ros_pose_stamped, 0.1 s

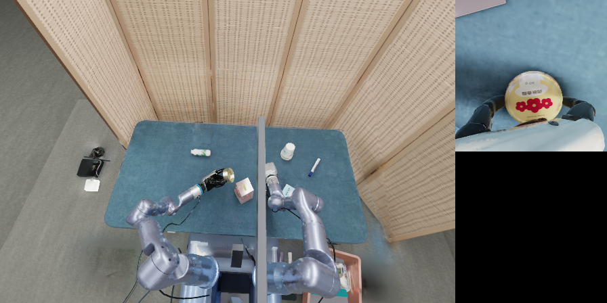R 512 -156 15, 1 1 -100, 96 28 1, 74, tips -1 85 131, -10 146 143, -21 78 98, -34 85 78, -49 82 68. L 426 62 174, 2 -87 50, 85 -25 -46, 73, tips -11 79 134, 0 142 143, 12 80 93, 28 85 80, 45 83 72. Camera -24 42 1208, 50 2 -87, 7 -100 2
right_pose: {position: {x: 0.5122, y: -0.1557, z: 0.0155}, orientation: {x: -0.601, y: -0.800, z: -0.006, w: 0.001}}
right_gripper: {position: 0.0741}
right_thumb: {thumb_x: -0.0012, thumb_y: 0.0847, thumb_z: 0.1311}
right_index: {index_x: -0.0099, index_y: 0.1458, index_z: 0.1426}
right_middle: {middle_x: -0.0209, middle_y: 0.0775, middle_z: 0.0984}
right_ring: {ring_x: -0.0338, ring_y: 0.0850, ring_z: 0.0780}
right_little: {little_x: -0.0494, little_y: 0.0820, little_z: 0.0684}
left_pose: {position: {x: 0.4261, y: 0.0623, z: 0.1739}, orientation: {x: 0.238, y: 0.440, z: -0.753, w: 0.428}}
left_gripper: {position: 0.0731}
left_thumb: {thumb_x: -0.0112, thumb_y: 0.0794, thumb_z: 0.1343}
left_index: {index_x: -0.0002, index_y: 0.1418, index_z: 0.1427}
left_middle: {middle_x: 0.0121, middle_y: 0.0802, middle_z: 0.0929}
left_ring: {ring_x: 0.0279, ring_y: 0.0854, ring_z: 0.0799}
left_little: {little_x: 0.0446, little_y: 0.0829, little_z: 0.0716}

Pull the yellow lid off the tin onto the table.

right_pose: {position: {x: 0.5124, y: -0.1572, z: 0.0139}, orientation: {x: -0.601, y: -0.799, z: -0.006, w: 0.000}}
right_gripper: {position: 0.0516}
right_thumb: {thumb_x: -0.0013, thumb_y: 0.0842, thumb_z: 0.1316}
right_index: {index_x: -0.0099, index_y: 0.1454, index_z: 0.1427}
left_pose: {position: {x: 0.4263, y: 0.0624, z: 0.1740}, orientation: {x: 0.238, y: 0.440, z: -0.753, w: 0.428}}
left_gripper: {position: 0.0523}
left_thumb: {thumb_x: -0.0111, thumb_y: 0.0787, thumb_z: 0.1348}
left_index: {index_x: -0.0002, index_y: 0.1414, index_z: 0.1427}
